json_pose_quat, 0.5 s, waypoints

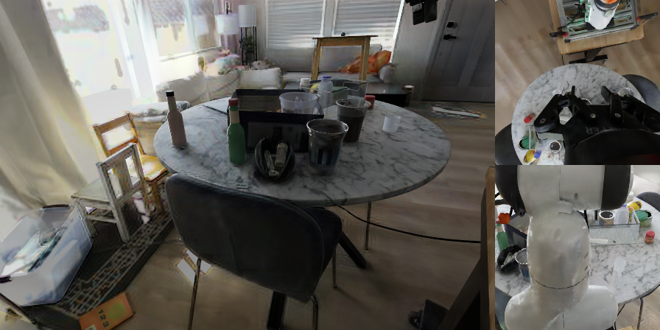R 379 -182 332, -28 2 -96, 19 98 -4, 66. Camera 271 570 332, 58 -65 -49, -76 -64 -4
{"arm": {"position": [0.379, -0.182, 0.332], "rotation": [0.142, -0.095, -0.985, 0.005], "gripper": 0.066}}

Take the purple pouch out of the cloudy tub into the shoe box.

{"arm": {"position": [0.576, -0.121, 0.252], "rotation": [0.048, -0.347, -0.936, 0.002], "gripper": 0.046}}
